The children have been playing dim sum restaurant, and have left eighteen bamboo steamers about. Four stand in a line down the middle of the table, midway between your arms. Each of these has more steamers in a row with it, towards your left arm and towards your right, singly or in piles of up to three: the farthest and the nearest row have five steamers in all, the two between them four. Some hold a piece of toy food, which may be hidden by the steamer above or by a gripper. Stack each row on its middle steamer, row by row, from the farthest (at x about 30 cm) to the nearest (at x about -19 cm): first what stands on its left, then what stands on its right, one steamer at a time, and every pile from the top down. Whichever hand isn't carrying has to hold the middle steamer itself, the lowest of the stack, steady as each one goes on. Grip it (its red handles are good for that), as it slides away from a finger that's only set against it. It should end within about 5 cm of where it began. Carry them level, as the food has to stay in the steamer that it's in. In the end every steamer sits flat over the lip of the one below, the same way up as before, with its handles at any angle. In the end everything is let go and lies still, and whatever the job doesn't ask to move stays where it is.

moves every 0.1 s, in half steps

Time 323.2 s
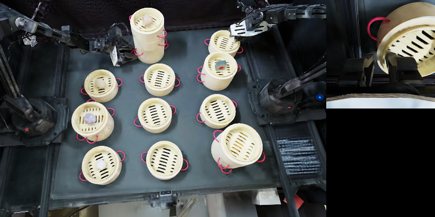C569 R580681400492594533401497483013 L467688391582552522473501596040

R440408510506490503490
R428396509506488503490
R412382507506488503490
R405374505504488501490
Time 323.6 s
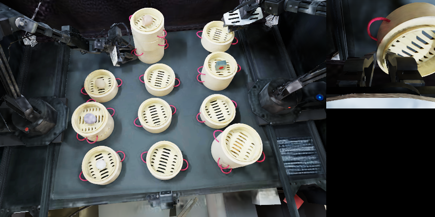C569 R568666400489594532403497477013 L467688391582552522473501596040

R395370504504490501490
R390368501506492503490
R384376498503496503490
R381382495
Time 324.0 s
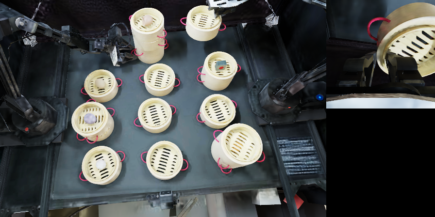C569 R549645399487594532404496473013 L467688391582552522473501596040

R377394494
R376402492
R374420491
R374434491504502501490
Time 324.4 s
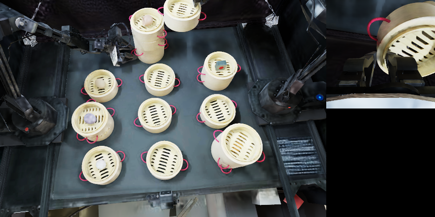C569 R526631397488594532404497473013 L467688391582552522473501596040

R381458489
R386474491
R400494497504502507490
R412504498507502510490
